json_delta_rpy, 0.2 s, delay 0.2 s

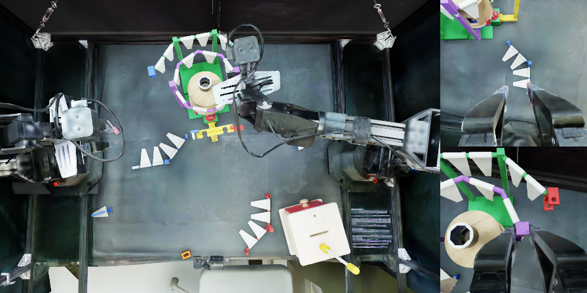R 223 -53 235, 68 15 -72, 21 -98 -1, 14. L 54 235 299, 9 -52 -85, -98 -19 2, 21. Camera -20 6 857, 9 -2 -100, -1 -100 2

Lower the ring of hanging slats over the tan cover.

{"right": {"position": {"x": -0.2, "y": -0.3, "z": -2.3}, "grip": 0.00}}
